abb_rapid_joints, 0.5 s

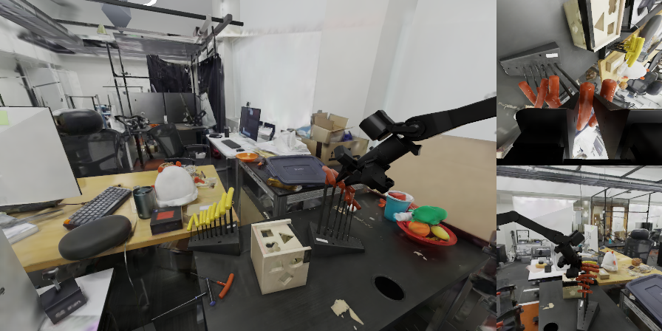R joints -10 122 93 -25 -14 -134, 543 -50 282, 61 15 -78, 58 59 56, 15. Camera 327 526 539, 71 -61 -35, -65 -76 1
MoveAbsJ [-9.8,121.8,93.4,-25.1,-14.4,-134.1], vmax, fine, tool0;
g_MoveTo 15.3;

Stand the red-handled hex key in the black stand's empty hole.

MoveAbsJ [-9.7,122.1,92.5,-23.8,-14.4,-134.1], vmax, fine, tool0;
g_MoveTo 0.0;
